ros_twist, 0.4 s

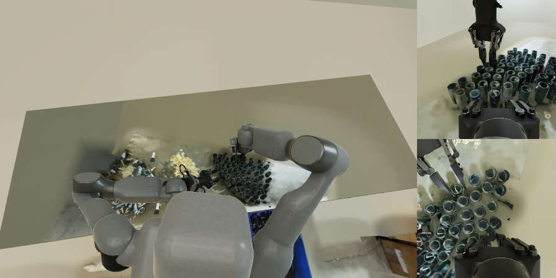R 453 -173 49, 0 0 -100, 99 17 1, 21. L 368 -86 38, 50 -69 -52, -81 -59 0, 32. Camera 31 -38 1190, 42 3 -91, 10 -99 2

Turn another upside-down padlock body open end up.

right_twist: {linear: {x: 0.000, y: 0.000, z: 0.058}, angular: {x: 0.00, y: 0.01, z: 0.00}}
right_gripper: {position: 0.000}
left_twist: {linear: {x: -0.024, y: 0.038, z: 0.026}, angular: {x: 0.00, y: 0.00, z: 0.00}}
left_gripper: {position: 0.032}
